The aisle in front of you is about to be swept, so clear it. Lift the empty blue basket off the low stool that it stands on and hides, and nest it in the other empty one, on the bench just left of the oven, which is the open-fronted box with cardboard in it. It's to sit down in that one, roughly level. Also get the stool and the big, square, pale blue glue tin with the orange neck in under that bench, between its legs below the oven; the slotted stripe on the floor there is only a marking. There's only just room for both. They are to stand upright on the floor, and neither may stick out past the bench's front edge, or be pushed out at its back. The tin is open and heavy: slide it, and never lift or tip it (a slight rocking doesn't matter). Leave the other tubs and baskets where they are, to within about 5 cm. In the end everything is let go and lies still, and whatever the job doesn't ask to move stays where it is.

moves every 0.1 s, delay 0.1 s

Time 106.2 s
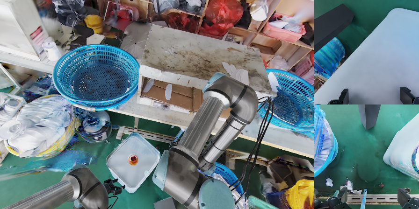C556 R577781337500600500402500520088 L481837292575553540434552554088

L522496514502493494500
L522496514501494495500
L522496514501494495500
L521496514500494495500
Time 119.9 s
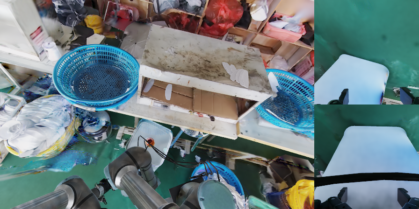C556 R512849324527575561408500540088 L464868301548573548413535534088

R510498512501498500500
R511498512501497500500
R513497513501496500500
R515497515500495500500
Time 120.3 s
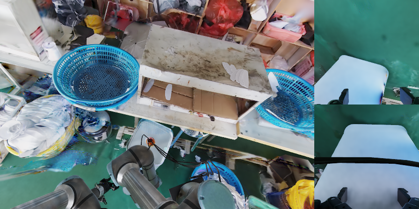C556 R514849326526574561408500539088 L464868301548573548413535534088

R516496516500494500500
R517496517500494500500
R517496517501494501500
R518496518501494501500
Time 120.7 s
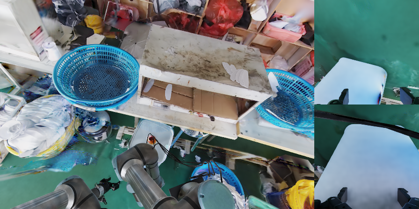C556 R518848329523575562406500535088 L464868301548573548413535534088

R517496518501494501500
R516496517501494500500
R515496516501495500500
R513496515501495500500
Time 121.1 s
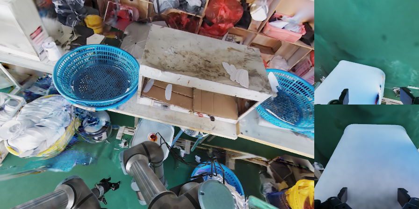C556 R522848334520575564404500530088 L464868301548573548413535534088

R512496514501496500500
R510497513501496500500
R509497512500497500500
R508497511500497500500
